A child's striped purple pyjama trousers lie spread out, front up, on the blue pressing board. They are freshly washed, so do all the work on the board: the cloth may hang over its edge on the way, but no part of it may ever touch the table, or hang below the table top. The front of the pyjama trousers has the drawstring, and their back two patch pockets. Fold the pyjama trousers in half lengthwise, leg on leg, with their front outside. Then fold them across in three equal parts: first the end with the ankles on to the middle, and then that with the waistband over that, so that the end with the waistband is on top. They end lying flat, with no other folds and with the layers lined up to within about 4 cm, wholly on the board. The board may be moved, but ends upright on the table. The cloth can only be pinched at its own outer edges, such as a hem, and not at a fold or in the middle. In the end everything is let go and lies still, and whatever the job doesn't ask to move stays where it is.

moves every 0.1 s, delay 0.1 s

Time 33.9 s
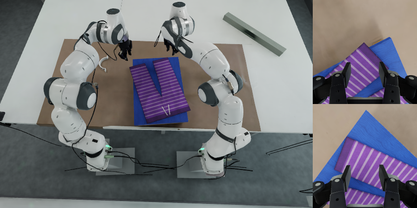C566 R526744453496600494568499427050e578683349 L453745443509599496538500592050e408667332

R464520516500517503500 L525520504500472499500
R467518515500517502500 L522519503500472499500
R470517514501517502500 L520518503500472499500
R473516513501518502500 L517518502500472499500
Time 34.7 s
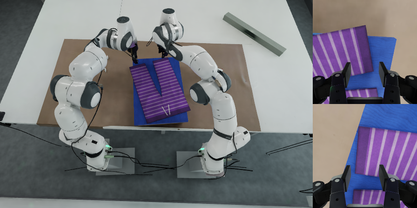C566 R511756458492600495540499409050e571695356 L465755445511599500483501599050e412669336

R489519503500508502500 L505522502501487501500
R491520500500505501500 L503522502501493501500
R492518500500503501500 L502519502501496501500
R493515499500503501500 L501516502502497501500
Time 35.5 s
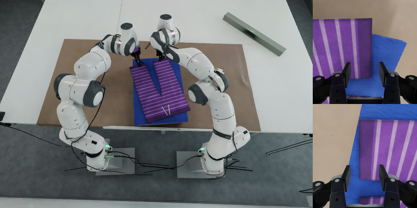C566 R507765459491600495534498406050e569697356 L468765446511599502471502596050e414671338

R495509500 L500509501
R496507500 L500507500501498501500
R496504500 L499504500501497501500
R497502500 L499502500501497501500
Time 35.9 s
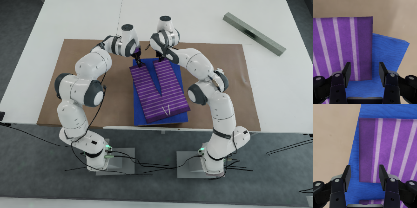C566 R506768459491600495534498406050e569697356 L469768446511599502471502596050e414671339

R497501500
R497500500
R497500500
hold
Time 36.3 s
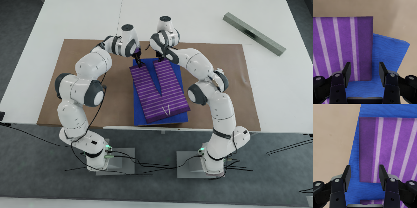C566 R506768459491599496533499406050e569697356 L469768447511599502469502595050e414672339

L498501499
L497500499
L497500499
R501498499 L498499499
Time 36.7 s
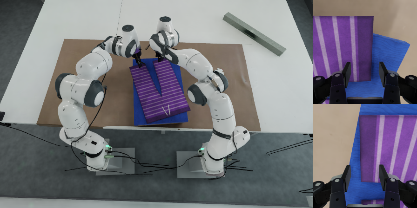C566 R505769459490599496532499405050e569697356 L469768447510599503468501595050e415672339

R501498499 L499498499
R501498499 L499498499
L500498498
L500498498
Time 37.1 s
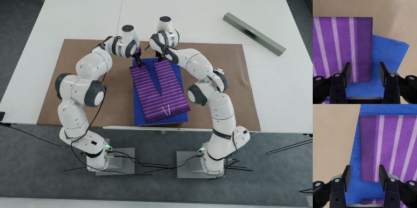C566 R505768459490599496532499405050e569697356 L469768447510599503468501595050e415672339

L500498498
L500498498
L500499499
hold
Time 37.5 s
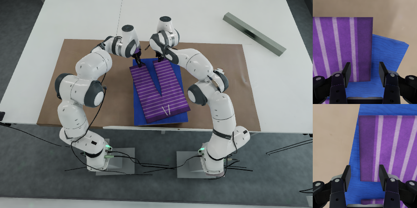C566 R505768459490599496532499405050e569696356 L469768447510599503468500595050e415671339

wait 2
R500503500 L500504500
R500506500 L500506500
R500508500 L500507500
R500509501 L501509501
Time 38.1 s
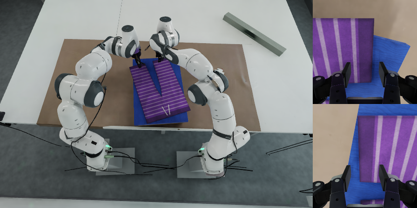C566 R505769458491599496531499405050e569696356 L468769446510599503468501595050e415671338

R499510501 L501510502
R499509501 L501510502
R499509501 L501511503
R499509501 L502511504
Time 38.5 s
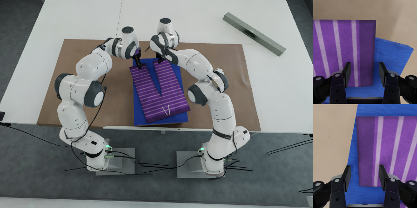C566 R506771458491599496531499405050e569696356 L468771446510599503468501595050e415671338

R498508502 L502511504
R498510501 L502512505
R499513501 L503513505
R500500500 L500500500
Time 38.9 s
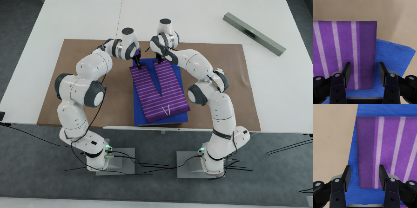C566 R505772459490599496531499405050e569696356 L468772445510599503468500595050e415671338

R500500500
hold
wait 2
R500500500500500500460 L501499502500500500460
R500499500500499500460 L503498504500501500460
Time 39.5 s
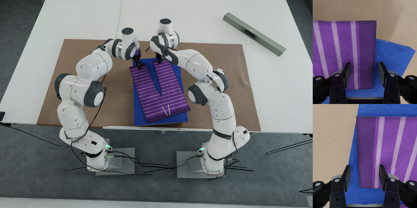C566 R505772459490599496531500405050e569696356 L468772445510599503468500595050e415671338

R500499500500499500460 L503498504500501500460
R500501499500499500465 L502502504499501501468
R500503499499499500480 L502502504499501501485
R500502500500499500488 L502502504499501500488
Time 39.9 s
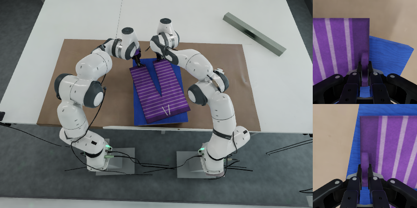C566 R505771459490599497531500405012e569696356 L468771446510599504468500595012e414671338

R500502500500499500488 L502502504499500500488
R500502500500499500488 L502502504499500500488
L502502504
L502502504
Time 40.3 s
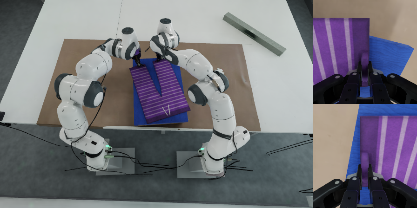C566 R505771459490599497531500405012e569696356 L468771446510599504468500595012e415671338

L502502504
L502501504
L501501503
L501501502
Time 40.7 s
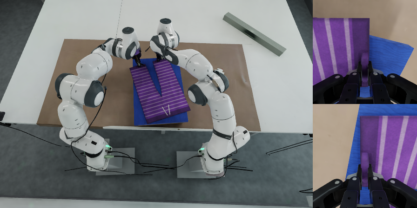C566 R505771459490599496532500405012e569696356 L469771446510599503468500595012e415671339

hold
hold
hold
hold
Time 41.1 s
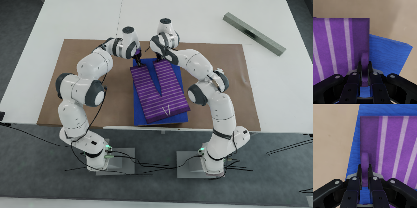C566 R505771459490599497532500405012e569695355 L469771447510599503468500595012e415672339

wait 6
R501487500503501501490 L500487499503501501490
R502473499506501502490 L501473499506501502490
R504450495511502503490 L502450497511502504490
R506428489515503505490 L503428495516502505490
R510413480518503505490 L504414490519502506490
R512430479513503503490 L501432489515502504490
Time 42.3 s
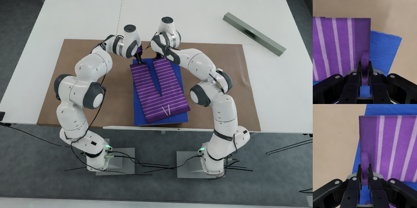C566 R504762460486599506531511405012e571688350 L471761448507599511471491595012e414669335

R515433474514504503490 L499435484515502504490
R517436470517505503490 L497440478517502505490
R518433467521506503490 L500436473520503506490
R520430455522507503490 L505433463522504506490
